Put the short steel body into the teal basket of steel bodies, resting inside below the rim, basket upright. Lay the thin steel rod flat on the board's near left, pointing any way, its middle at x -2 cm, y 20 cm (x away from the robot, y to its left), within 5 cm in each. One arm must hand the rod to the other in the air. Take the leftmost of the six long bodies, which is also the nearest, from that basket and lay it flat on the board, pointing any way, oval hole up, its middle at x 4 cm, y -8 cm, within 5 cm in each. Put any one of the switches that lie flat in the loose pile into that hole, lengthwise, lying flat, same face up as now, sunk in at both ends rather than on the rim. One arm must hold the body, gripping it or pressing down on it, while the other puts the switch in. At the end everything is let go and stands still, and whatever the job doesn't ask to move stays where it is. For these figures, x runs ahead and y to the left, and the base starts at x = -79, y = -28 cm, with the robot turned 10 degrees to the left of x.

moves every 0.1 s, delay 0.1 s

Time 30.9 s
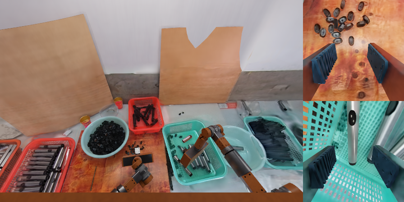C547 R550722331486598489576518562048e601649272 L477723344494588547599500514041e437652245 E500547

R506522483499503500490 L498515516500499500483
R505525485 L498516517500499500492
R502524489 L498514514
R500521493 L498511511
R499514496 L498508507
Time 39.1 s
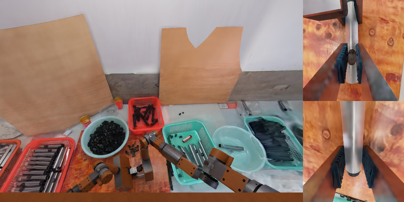C547 R491733320504598482475518595022e546630289 L475726317545588512525500403011e395655244 E500547

L501502501
hold
hold
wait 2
L500497500
L500493500
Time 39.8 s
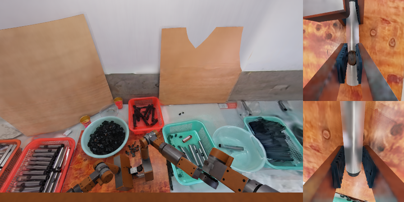C547 R491733320504598482475518595022e546630289 L476726317546588512524501403011e395655244 E500547

L494492497
L488493494
L488496494
L491497496
L498501500
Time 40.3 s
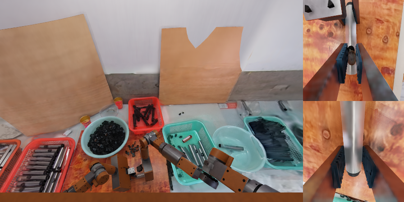C547 R491733320504598482475518595022e546630289 L473723315546588512524501403011e393655243 E500547

L505505503
L506505503
L505503503
L503502502
hold
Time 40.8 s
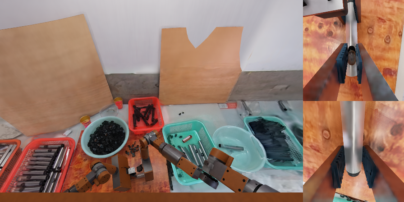C547 R491733320504598482475518595022e546630289 L473724316545588512524500403011e393655244 E500547

hold
hold
L501502500
L502503500
L502504500
L503504501
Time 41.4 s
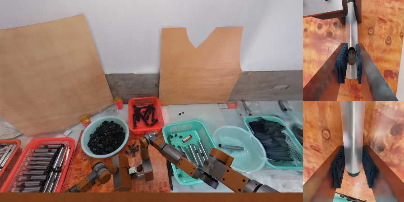C547 R491733320504598482475518595022e546630289 L474725316545588512525500403011e394655244 E500547

L503504501
L502505500
L501504500
L501503500
hold
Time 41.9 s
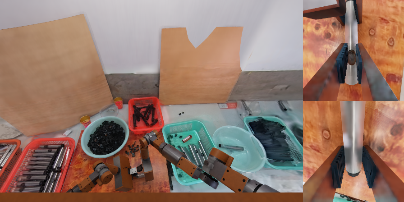C547 R491733320504598482476518595022e546630289 L475727316545588512525500403011e395655244 E500547

hold
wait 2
L500500500501500500514
L500501500501500500510
L500501499500500500505
hold
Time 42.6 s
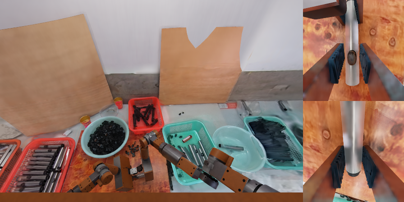C547 R491733320504598482476518595022e546630289 L475727317545588513525501403022e395655244 E500547

hold
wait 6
R500501500500500500514 L498496500
R500501500500500500506 L497492500
R500499500500500500511 L493488499
R500498500500500500507 L489485497
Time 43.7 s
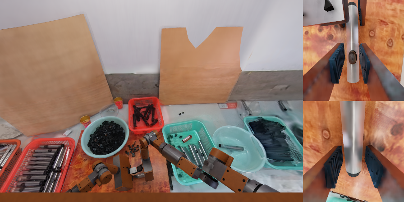C547 R491733320504598482476518595032e546630289 L475724317546588513524501403021e394655244 E500547

R501494501500500500507 L483483495
R501490500 L479482495
R504483501 L477483495
R506476503 L478484495
R510473504 L483489496
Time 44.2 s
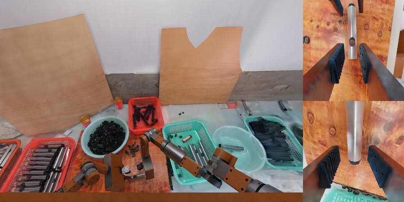C547 R492726321504598483475518595040e550632290 L466715314546588513524501403021e386654241 E500547

R512471504 L488492497
R511477504 L494497498
R508483503
R504492502
hold
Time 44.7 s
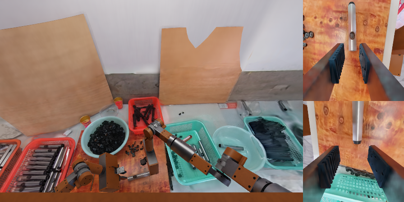C547 R497714323504598483475518595040e559634292 L462712313546588513524502403021e382652240 E500547

Re497502496
Re497502496
R499501498
hold
hold
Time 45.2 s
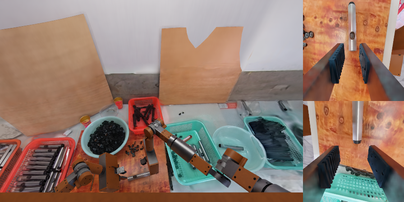C547 R497714323504598483475518595040e559635291 L462712313546588513524502403021e382652240 E500547

hold
hold
hold
hold
hold
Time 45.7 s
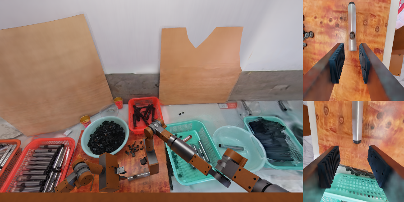C547 R497714323504598483476518595040e559635291 L462712313546588513524502403021e382652240 E500547

hold
hold
hold
hold
hold
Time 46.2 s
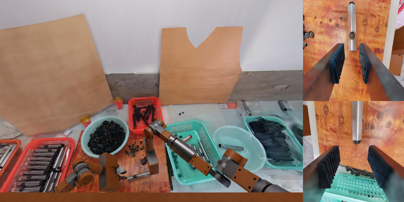C547 R497714323504598483476518595040e559635291 L462712313546588513524502403021e382652240 E500547

hold
hold
hold
hold
hold
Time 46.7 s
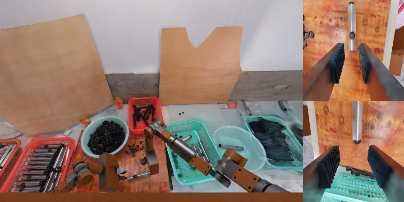C547 R497714323504598483476518595040e559635291 L462712313546588513524502403021e382652240 E500547

done
